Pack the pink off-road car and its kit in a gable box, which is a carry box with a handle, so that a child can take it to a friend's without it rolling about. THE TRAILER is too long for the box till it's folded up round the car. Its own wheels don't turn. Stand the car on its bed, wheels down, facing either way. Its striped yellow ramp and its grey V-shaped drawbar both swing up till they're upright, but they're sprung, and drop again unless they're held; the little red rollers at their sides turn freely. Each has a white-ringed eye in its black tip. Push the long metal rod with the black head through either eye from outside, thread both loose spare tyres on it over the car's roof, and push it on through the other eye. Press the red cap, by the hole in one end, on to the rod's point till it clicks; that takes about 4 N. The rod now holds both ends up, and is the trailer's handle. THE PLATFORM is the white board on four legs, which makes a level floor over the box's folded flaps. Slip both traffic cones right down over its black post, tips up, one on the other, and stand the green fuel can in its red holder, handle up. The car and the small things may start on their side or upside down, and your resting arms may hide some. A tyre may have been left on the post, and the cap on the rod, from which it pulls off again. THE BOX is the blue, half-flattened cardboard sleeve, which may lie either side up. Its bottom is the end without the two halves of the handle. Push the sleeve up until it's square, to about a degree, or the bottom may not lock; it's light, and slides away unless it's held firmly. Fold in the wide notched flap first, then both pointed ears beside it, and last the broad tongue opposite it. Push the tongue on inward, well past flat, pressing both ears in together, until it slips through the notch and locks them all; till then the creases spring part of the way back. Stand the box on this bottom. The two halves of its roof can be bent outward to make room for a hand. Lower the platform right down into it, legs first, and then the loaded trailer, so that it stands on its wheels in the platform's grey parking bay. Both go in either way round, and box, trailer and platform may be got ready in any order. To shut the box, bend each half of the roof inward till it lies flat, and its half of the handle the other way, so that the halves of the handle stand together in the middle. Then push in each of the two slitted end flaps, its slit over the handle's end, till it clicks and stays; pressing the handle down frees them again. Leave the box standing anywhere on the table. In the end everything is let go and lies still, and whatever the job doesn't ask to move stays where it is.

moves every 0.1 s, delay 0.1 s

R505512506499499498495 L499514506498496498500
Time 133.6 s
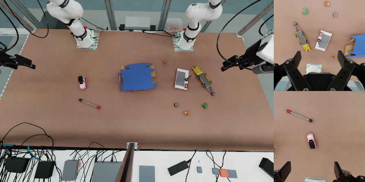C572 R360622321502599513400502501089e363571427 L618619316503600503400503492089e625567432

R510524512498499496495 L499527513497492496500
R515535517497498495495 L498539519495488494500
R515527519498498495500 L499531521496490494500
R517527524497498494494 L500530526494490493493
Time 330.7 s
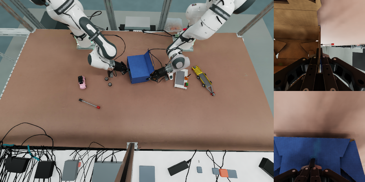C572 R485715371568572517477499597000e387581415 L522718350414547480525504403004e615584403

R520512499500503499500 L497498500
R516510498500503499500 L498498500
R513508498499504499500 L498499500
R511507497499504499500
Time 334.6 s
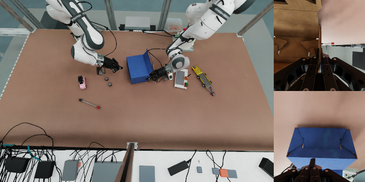C572 R470689362567574511480503598000e378570433 L521718350414546479525504403004e615584403

R479493515503500506500
R484505514504499505500
R487506511504499504500
R489504509504499504500
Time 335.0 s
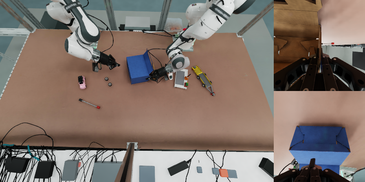C572 R466684364565575510480504598000e376567441 L521718350414546479525504403004e615584403

R491501506503500503500
R494499504
R497498503
R498497502
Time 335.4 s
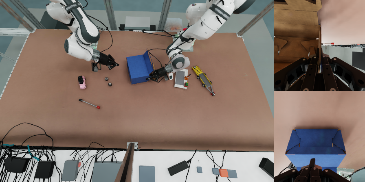C572 R464685365563576513480500598000e376566441 L521718350414546479525504403004e615584403

R499497502
R499497501
R499498501
hold
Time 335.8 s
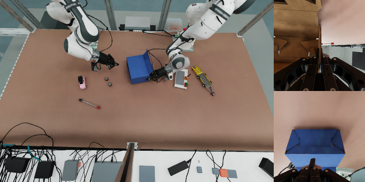C572 R464684365563577513480500598000e376566442 L521718350414546479525504403004e615584403

hold
hold
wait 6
R488494498501498496500 L498494502501500495496
R475487498503497492500 L498487504502500490496
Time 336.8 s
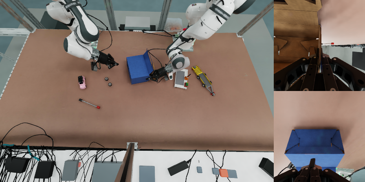C572 R463684366563577513480500598000e375566443 L521718350414546479525504403004e615584404

R464481496503496489500 L496481505503500486496
R458476494502496487500 L494474508503501485496
R458474496502496486500 L493471509503501484496
R461475498501496486500 L495472509503501484496
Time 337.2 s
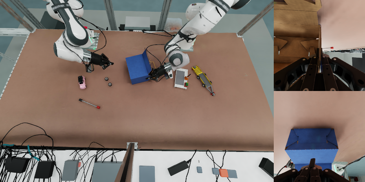C572 R453680365569570520476496597000e372566443 L521715350420557480526504404004e613580409

R463475499501496486500 L496476508503501484496
R463476498501496486500 L497478508503501484496
R463477498501495486500 L497482507503500485496
R462478496500495487500 L496483506503500485496
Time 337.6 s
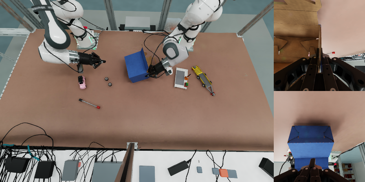C572 R442673365576560525473495596000e369565444 L519708352430569483526503403004e610576417

R461477494500495487500 L495484506503500485496
R463478491500495487500 L496485507503500485496
R462478490500495487500 L498487509503500485496
R462481488501495486500 L501489511503500484496
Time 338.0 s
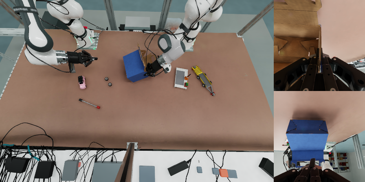C572 R427664366583547530469495595000e365565443 L516702352443581487525502403004e608574422

R462484487501495486500 L504490511502499484496
R474493486500496490500 L503489513503499482496
R486501486499497493500 L502488514505500479496
R497506488498497496500 L500488513506500477496
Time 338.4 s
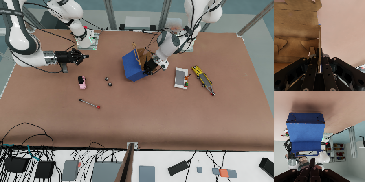C572 R416657366587537533466496594000e362566440 L514699354458590488526500403004e605572427

R502506490497497498500 L497487509506500477496
R503505491497497499500 L493489505505500477496
R503505491497497499500 L491493503505500477496
R503505492498498499500 L489499502505500476496
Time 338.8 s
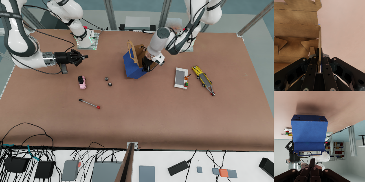C572 R416657365587535533465497594000e361567438 L513694359480598493526499403004e603571431

R503505495 L486505499505501476496
R502504497 L484511497506501476496
R501502499 L482514495506501475496
L481517494506501475496e441544476
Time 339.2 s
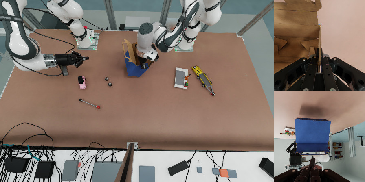C572 R416659363587535535464498593000e361567435 L511691362503600498525498403004e597575428

L480518494505501475496e436551479
R500498501 L480520494504501474496
R500498501 L480521495504501475496
R500498501 L484519492503501481496
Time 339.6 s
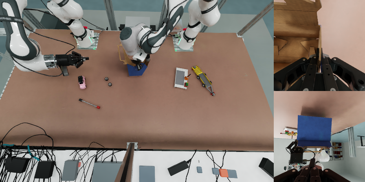C572 R416659363587535535464498593000e361568435 L507692364527596504524497403004e583585424

R500498501 L487519490503501484496e452557490
R500498501 L492518489502501486496e458556494
R500498501 L493515492503501486496
R500498501 L489514500505502488496
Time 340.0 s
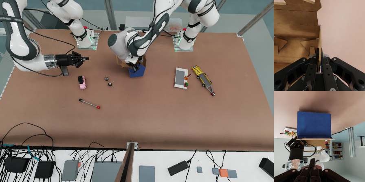C572 R416659363587535535464498593000e361568435 L504696362543590504524493403004e570598421

R500498501 L490516501506502493496
R500498502 L492519499505501496496
L497518498505501498496e485526501
L500514499505501499496e489519503
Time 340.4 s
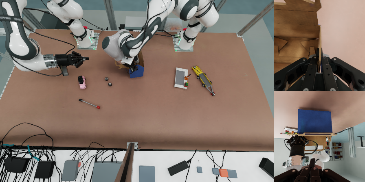C572 R416659362587535535464499593000e361568435 L501698362549587505524492403004e564608421

L501510500504502499496
R500501502 L500509501504503499496
R500502502 L500510501504503499496
L501511501505502499496
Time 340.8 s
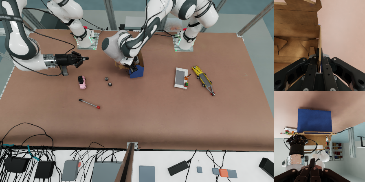C572 R416658363587535535464499593000e361567435 L501698362550587505524492403004e562610422

L502510500504502499496
L501507500503501499496
L501505500
L500503501
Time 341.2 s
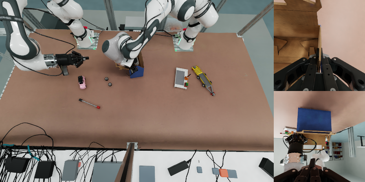C572 R416659363587535535464498593000e361567435 L501700362550586507522495403004e561612422

L501502501
L501502501
L501502501
L501502501
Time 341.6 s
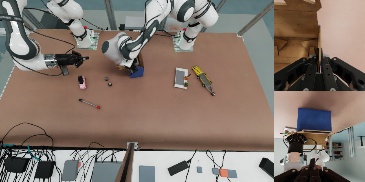C572 R416659363587535535464498593000e361567436 L501700362551586508522496403004e561613422

L501502501
L501502501
L501502501
L501502501
L501502501
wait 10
L501502501500500500514
L501502501500500500508
L501502501500500500508
hold
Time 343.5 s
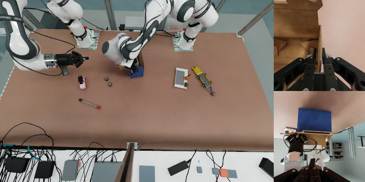C572 R416659363587535534464498593000e361567436 L502702363551585508522496403014e561613422

L497494498
L497491498
L498491498
L498492499
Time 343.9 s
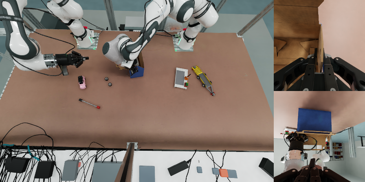C572 R416659363587535534464498593000e361567436 L502703363551586508522496402012e561614421

L499494499
L500496500
hold
L501501500500499500511
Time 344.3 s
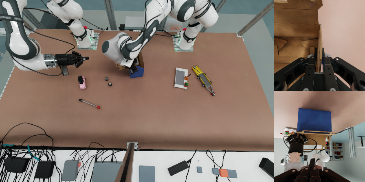C572 R416659363587535534464498593000e361567436 L501700362550586508522496403012e561613422

L502501500500499500511
L502501500500500500510
L502501500
L501501501
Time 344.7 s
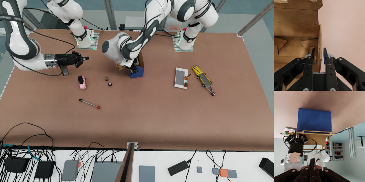C572 R416659363587535534464498593000e361567436 L501701362550586508522496403023e561612422

hold
hold
hold
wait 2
L501499499500500500512
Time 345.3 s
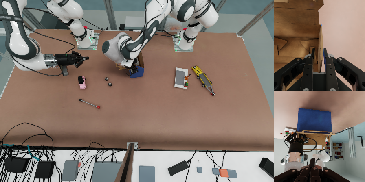C572 R416659363587535534464498593000e361567436 L501701362550586508522496403023e561612422

L501499499500500500512
L500500499500500500511
hold
hold
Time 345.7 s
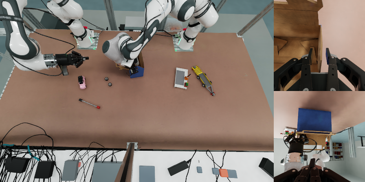C572 R416659363587535534464498593000e361567436 L501700362550586508523496403035e562612422

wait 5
L500486500
L500471500
L500457500
L501446500
L501443499e499498505
L501456498e496503505
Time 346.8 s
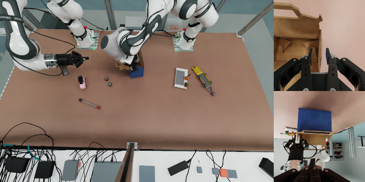C572 R416659363587535534464498593000e361567436 L501690363549587508524496403035e563609422

L503459498501503499500
L504461502503506499500
L503463504504506500500
L510468504507512501500
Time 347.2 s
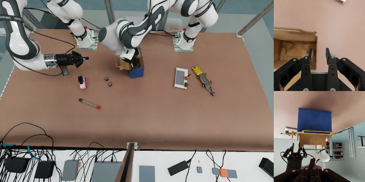C572 R416659363587535534464498593000e361567436 L503677361550586507522495403035e564606423

L516473503510518502500
L525479503512523503500
L533482503513525503500
L539484502513526503500
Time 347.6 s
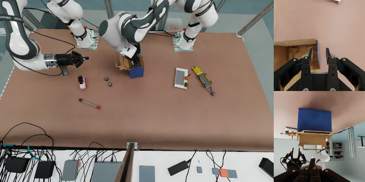C572 R416659363587535534464498593000e361567436 L506670361548587507507505400035e567601425

L542484503513527502500
R515500502 L539487504511524502500
R530500503 L535490504509522502500
R543500505 L531492503508520502500
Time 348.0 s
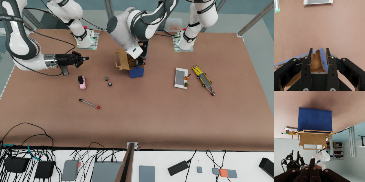C572 R417658363588534534465498594000e362567436 L516666360547588507483517403035e575590428

R539501506 L523495503506515501500
R541501508 L523495502506515501500
R541499507 L524496499506516502500
R545499508 L527495498507518502500
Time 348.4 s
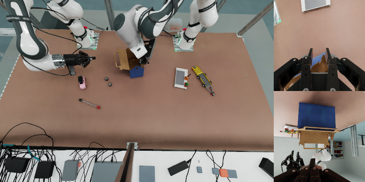C572 R429659364588533534464498593000e364567436 L523664361546588507469523408035e581583430

R536499507 L523495498505514502500
R538499508 L522494499505514502500
R540498508 L520494499505515502500
R545498508 L520495498506517502500
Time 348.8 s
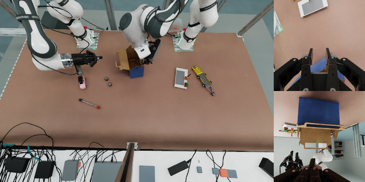C572 R440659365588533535464498593000e366567436 L529664361545589506458528413035e586579432

R536499508 L516496498505514501500
R523499506 L520495497506517502500
R510499504 L525495496508521503500
R503498501 L530495496509525503500
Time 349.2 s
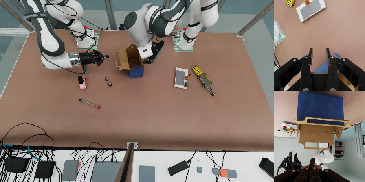C572 R451659366587534535464498593000e368567437 L534663361545589506444533424035e590576433

R502498501 L534494497510527503500
R502498501 L537494498510527504500
R502498501 L537495499510528504500
R502498501 L538496498510528504500
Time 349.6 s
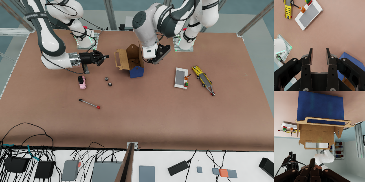C572 R451659366587534535464498593000e368567437 L543663359543590505427538444035e597572435

R502498502 L538496498510528503500
R502499502 L538496498509528503500
R502500502 L538496498509528503500
R502500502 L538496498509528504500
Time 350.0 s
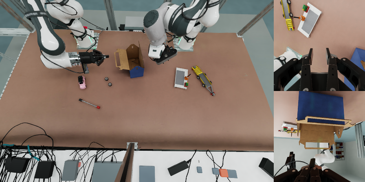C572 R451658366587535534464498593000e368567438 L553663359541591503414540470035e606568438

R501501501 L538496497509527504500
L539496496509527504500
L539496496509527503500
L538496496508528503500
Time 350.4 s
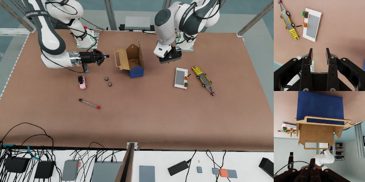C572 R452659367587535534464498593000e369567438 L564663359539592502408539498035e614566442

L537497496508528503500
L536498496508528503500
L536499496508528503500
L535500495508528503500
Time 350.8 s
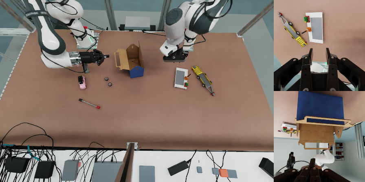C572 R452659367587535534464498593000e369567438 L574663358538593501411536527035e622564445

L535501495508528503500
L533502495508528503500
L532503495508528503500
L532505495507528503500
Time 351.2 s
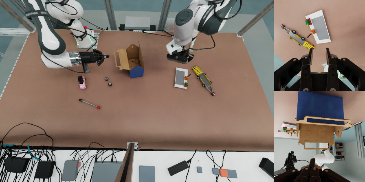C572 R452659367587535534464498593000e369567438 L583665358536593500421530554035e628564448

L533507495507528503500
L533509496507528503500
L533511496507528503500
L532513496507528503500
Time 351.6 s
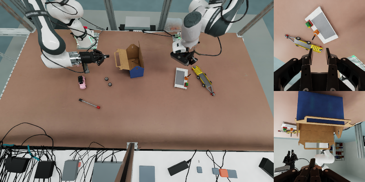C572 R452659367587535534464498593000e369567438 L592669357534594499439523575035e634564450

L530514496507528503500
L529516495507528503500
L528517495506528503500e514502508
L527518495506528502500e512502507
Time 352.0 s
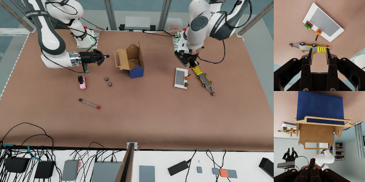C572 R452659367587535534464498593000e369567438 L600676357531595498462515591035e639564452

L527518495506528502500
L527518495506528502500
L526518494506528502500
L525517494506527502500
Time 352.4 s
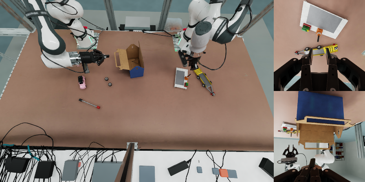C572 R452659367587535534464498593000e369567438 L607683357529596497488507599035e641564453

L523516494505527502500
L518515494503521501500
L514514494502514501500
L511511494501509501500
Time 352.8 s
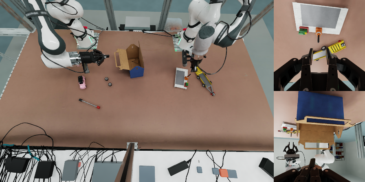C572 R452659367587535534464498593000e369567438 L612690357526596496512501599035e642565452

L510509493500506500500
L510508491500504499500
L510507490500504499500
L510507489500503499500
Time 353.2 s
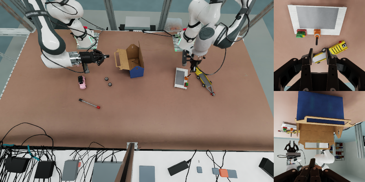C572 R452659367587535534464498593000e369567438 L613694358524597495517500598035e643565452

L511508488500503498500
L511508487499503498500
L511505487499503498500
L510503488499502498500
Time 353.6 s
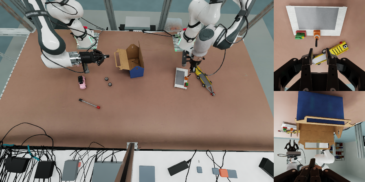C572 R452659367587535534464498593000e369567438 L613696358524597495519500598035e642565451

L510500488
L509499488
L509499488
L509499488
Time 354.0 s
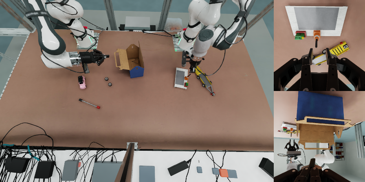C572 R451659367587535534464498593000e369567438 L613697358524597495520501598035e642565450

L508499489
L506498490
L503497492
L501498495
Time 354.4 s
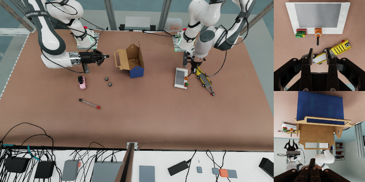C572 R451659367587535534464498593000e369567438 L616697356525597494520501598035e641565450

L500499498
hold
L498500501
L498499501
